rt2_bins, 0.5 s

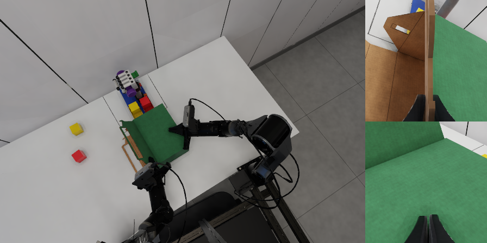R 327 -73 135, 54 77 -35, 82 -58 0, 0. L 254 63 160, 88 -22 -42, 2 -87 50, 2. Camera 79 19 1038, 27 -16 -95, -51 -86 0

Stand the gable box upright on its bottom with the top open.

0 129 123 151 131 126 128 255 128 127 129 128 128 128 255
